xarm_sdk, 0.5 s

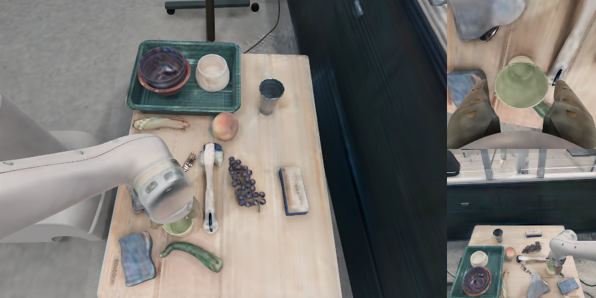R 464 -221 85, 1 0 -100, 98 21 1, 106. Camera 566 -383 768, 2 45 -89, 100 -3 1
arm.set_servo_cartesian([464.1, -221.2, 85.0, 179.6, 0.2, 102.0])
arm.set_gripper_position(570)

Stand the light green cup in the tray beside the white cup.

arm.set_servo_cartesian([463.3, -220.5, 66.6, 179.8, 0.1, 101.6])
arm.set_gripper_position(540)
